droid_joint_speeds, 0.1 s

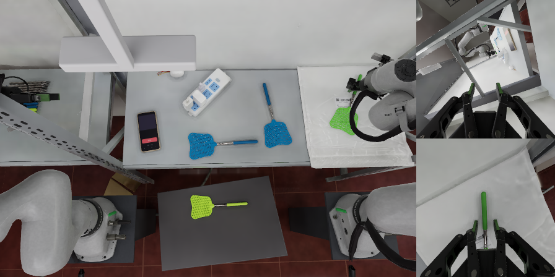R joints -12 16 -3 -148 -47 178 59, 477 -542 301, 24 -10 -97, -40 -92 -1, 45. L joints -85 -48 128 -118 -28 85 -107, 393 583 480, -1 -100 0, 42 -1 -91, 59. Camera 19 66 1364, 25 0 -97, -2 -100 0

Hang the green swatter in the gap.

[0.03, 0.00, -0.02, 0.00, 0.02, 0.00, -0.01, 0.50, 0.00, 0.00, 0.00, 0.00, 0.00, 0.00, 0.00, 0.36]
